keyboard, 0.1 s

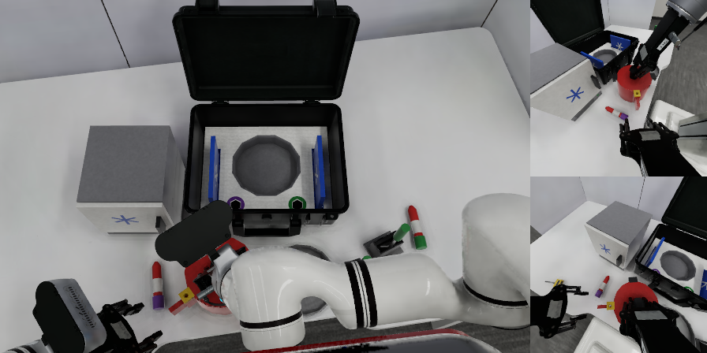R -73 725 178, -24 91 33, 82 0 57, 28. L -191 754 95, 44 82 36, 62 1 -78, 49. Camera 827, 0 91 42, 100 0 0

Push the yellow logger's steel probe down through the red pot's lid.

R> x28 L> a16 f4 s2 k4 e1 j7
